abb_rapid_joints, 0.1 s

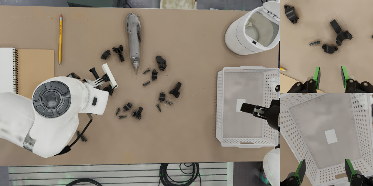R joints 2 -13 -4 -137 -1 125 18, 461 -429 127, 0 0 -100, -30 -95 0, 83. L joints -23 13 -5 -114 2 127 32, 525 140 67, -1 1 -100, -86 -51 0, 45. Camera 557 -4 803, -5 -6 -100, 0 -100 6
T_ROB_R: MoveAbsJ [2.4,-13.2,-4.0,-137.4,-0.7,124.7,17.7], vmax, fine, tool0;
T_ROB_R: g_MoveTo 82.8;
T_ROB_L: MoveAbsJ [-22.7,12.8,-5.0,-114.3,2.0,126.6,31.8], vmax, fine, tool0;
T_ROB_L: g_MoveTo 45.2;

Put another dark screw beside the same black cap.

T_ROB_R: g_MoveTo 83.2;
T_ROB_L: MoveAbsJ [-21.9,1.6,-6.4,-129.7,0.2,131.6,44.2], vmax, fine, tool0;
T_ROB_L: g_MoveTo 45.0;
